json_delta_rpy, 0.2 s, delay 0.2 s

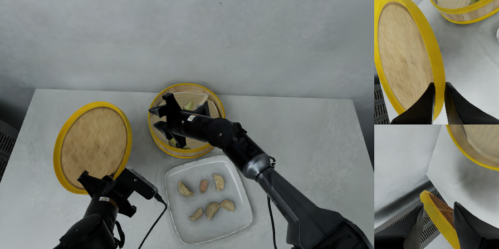R 439 88 214, 44 73 -52, -58 -22 -79, 37. L 278 188 181, 61 16 -77, -46 -72 -52, 11. Camera 149 0 777, 43 1 -90, 2 -100 -1

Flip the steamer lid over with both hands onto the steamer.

{"right": {"position": {"x": 4.2, "y": 15.7, "z": 1.1}, "rotation": {"roll": 4.3, "pitch": 3.3, "yaw": -1.5}, "grip": 0.38}, "left": {"position": {"x": 15.1, "y": 0.1, "z": 17.0}, "rotation": {"roll": -3.3, "pitch": 0.4, "yaw": 2.0}, "grip": 0.00}}
